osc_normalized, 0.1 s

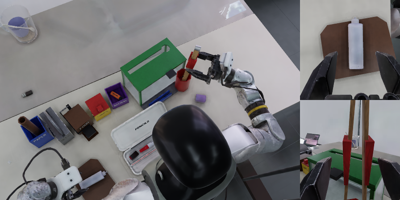R 283 -212 177, 73 67 14, 68 -74 0, 57. L 142 250 63, 0 -62 -79, -100 0 0, 48. Camera -51 124 968, 34 -19 -92, -49 -87 0

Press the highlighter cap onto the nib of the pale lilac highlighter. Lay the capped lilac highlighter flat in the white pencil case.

[-0.051, -0.036, -0.011, -0.004, 0.000, 0.007, -0.43, 0.000, 0.000, 0.000, 0.000, 0.000, 0.000, -0.18]
